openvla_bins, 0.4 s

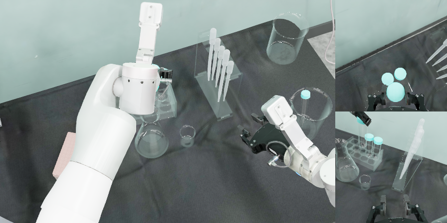R 182 30 1018, -50 -39 77, 76 -63 16, 34. L -34 -91 1042, 6 -21 98, 99 11 -4, 33. Camera 1048, 0 -52 -85

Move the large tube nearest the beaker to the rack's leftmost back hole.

128 128 128 128 128 128 125 89 134 126 132 167 177 0
